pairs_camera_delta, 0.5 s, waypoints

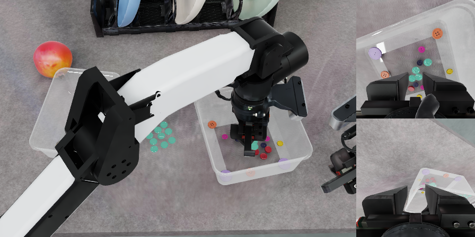R 252 68 666, -20 13 97, -88 42 -23, 29. L 126 32 792, 8 57 82, 14 -82 56, 22. Camera 717, -3 -54 -84

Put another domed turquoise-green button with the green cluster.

R: position x=+0 y=+0 z=+0 grip=+1 | L: position x=+1 y=+8 z=+12 grip=-1
